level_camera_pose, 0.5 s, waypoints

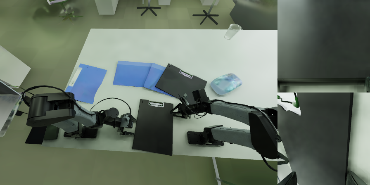R 211 696 214, -81 58 -1, 58 80 -15, 49. L -45 709 134, 85 51 -13, -15 -1 -99, 81. Camera 727, -2 89 47, 100 2 0
R553674303419558499558580485049 L489677284585551487485499401081

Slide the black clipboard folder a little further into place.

R554674312421561508561579492050 L490678290586551497497499400082
